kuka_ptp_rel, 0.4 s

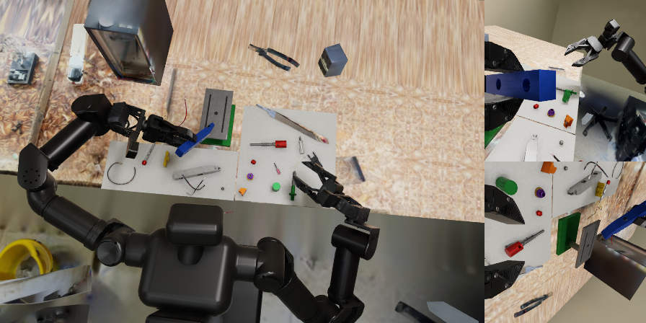R joints 33 -38 -57 -138 -27 15 72, 339 -310 170, 58 69 -43, 80 -39 45, 52. L joints 64 114 64 -100 28 -53 -39, 377 77 228, -7 -90 -42, -33 42 -85, 32. Camera -20 -146 1445, 28 3 -96, 13 -99 0

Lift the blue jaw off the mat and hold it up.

R: PTP_REL {A1 -1.58, A2 -1.93, A3 3.34, A4 -0.18, A5 0.95, A6 -2.56, A7 -1.32}
R: GRIP(52.0)
L: PTP_REL {A1 2.08, A2 1.25, A3 -0.08, A4 -0.30, A5 0.76, A6 0.78, A7 3.60}
L: GRIP(0.0)
